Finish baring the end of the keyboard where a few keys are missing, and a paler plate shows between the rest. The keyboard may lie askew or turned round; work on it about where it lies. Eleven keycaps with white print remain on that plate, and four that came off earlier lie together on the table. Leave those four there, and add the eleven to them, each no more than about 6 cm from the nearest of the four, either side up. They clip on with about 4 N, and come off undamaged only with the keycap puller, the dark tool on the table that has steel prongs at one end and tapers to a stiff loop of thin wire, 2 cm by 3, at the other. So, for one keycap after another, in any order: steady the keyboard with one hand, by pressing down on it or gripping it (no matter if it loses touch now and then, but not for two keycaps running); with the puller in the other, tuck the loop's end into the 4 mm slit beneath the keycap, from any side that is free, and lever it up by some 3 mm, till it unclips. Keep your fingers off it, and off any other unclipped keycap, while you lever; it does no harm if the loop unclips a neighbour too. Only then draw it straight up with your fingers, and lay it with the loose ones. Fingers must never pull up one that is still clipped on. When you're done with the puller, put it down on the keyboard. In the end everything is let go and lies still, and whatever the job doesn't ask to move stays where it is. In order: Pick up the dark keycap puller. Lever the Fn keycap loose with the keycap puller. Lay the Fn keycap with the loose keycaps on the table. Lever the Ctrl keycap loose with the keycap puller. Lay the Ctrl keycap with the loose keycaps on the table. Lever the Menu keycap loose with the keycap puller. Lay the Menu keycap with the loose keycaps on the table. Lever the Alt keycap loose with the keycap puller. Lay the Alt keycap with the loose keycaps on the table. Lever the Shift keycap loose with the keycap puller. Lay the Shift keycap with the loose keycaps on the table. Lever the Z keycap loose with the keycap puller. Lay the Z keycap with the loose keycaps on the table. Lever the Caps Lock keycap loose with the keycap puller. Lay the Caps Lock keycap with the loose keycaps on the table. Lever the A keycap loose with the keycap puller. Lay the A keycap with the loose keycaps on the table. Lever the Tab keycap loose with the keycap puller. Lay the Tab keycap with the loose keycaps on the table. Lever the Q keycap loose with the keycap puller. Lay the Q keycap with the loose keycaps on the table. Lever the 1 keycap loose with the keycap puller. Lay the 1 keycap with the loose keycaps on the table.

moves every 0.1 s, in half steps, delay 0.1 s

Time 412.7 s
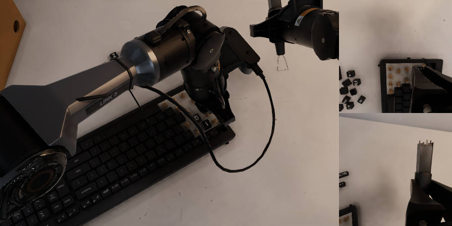C563 R547643372487572569598501518024 L516656335518598511550500413014

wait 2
L481500510
L462496519
L439496529499500502500
L423498536
L424502535499500504500
L426506533
L424512535
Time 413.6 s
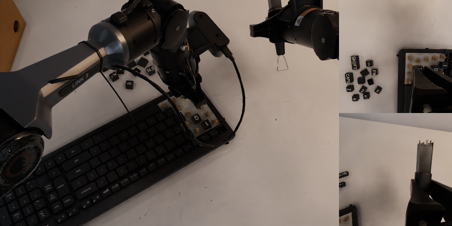C563 R547643372487572569598501518024 L504655343518598511551500414014

L430514529497502503500
L431526530
L432536528
L441540525
L463542512
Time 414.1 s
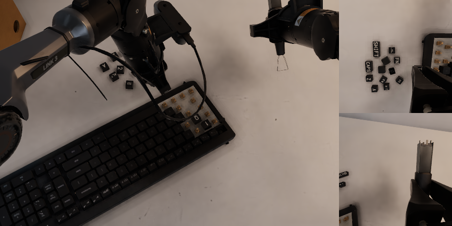C563 R547643372487572569598501518024 L490658351517598511552501414014

L483542501
L495540493495502503500
L498536490493502505500
L496528489495500503500
L498522490
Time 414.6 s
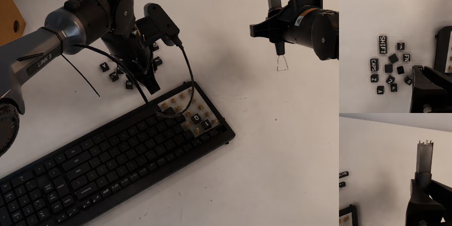C563 R547643372487572569598501518024 L487662353517598511551501414014

L498518490496502502514
L498518490495502503507
L496518489495502503500
L496518489495500503500
L498514490
